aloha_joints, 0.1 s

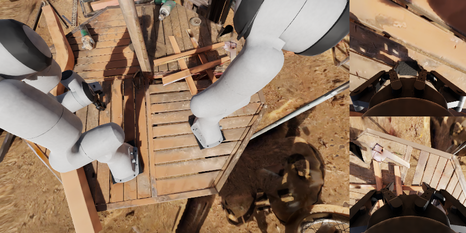R joints -5 -8 -41 -130 -5 124 2, 338 -641 269, 1 1 -100, -100 1 -1, 85. L joints 7 14 2 -158 -3 172 46, 373 335 20, 0 0 -100, -98 -21 1, 55. Camera -181 1 864, 33 -12 -94, -35 -94 0
[0.128, 0.241, 0.030, -2.758, -0.060, 2.995, 0.795, 0.65, -0.094, -0.132, -0.722, -2.270, -0.095, 2.168, 0.033, 1.00]

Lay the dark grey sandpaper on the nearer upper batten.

[0.126, 0.232, 0.032, -2.760, -0.059, 2.987, 0.794, 0.17, -0.094, -0.132, -0.722, -2.270, -0.095, 2.168, 0.033, 1.00]
